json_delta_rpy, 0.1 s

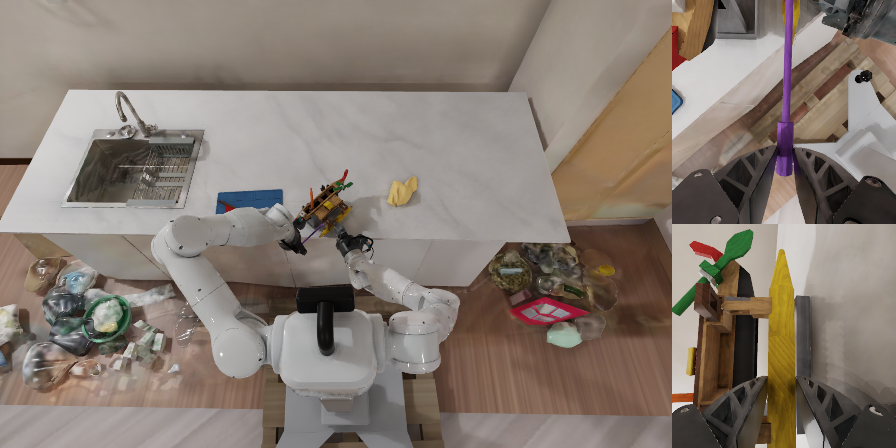R 538 -15 40, 90 42 -12, -8 -10 -99, 20. L 406 128 113, 13 -14 -98, -70 -71 1, 12. Camera -182 -29 1351, 48 1 -88, -2 -100 -2

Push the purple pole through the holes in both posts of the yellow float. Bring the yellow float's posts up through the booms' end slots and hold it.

{"right": {"position": {"x": 0.7, "y": -1.6, "z": 1.2}, "rotation": {"roll": 0.5, "pitch": -0.9, "yaw": 0.0}, "grip": 0.00}, "left": {"grip": 0.00}}
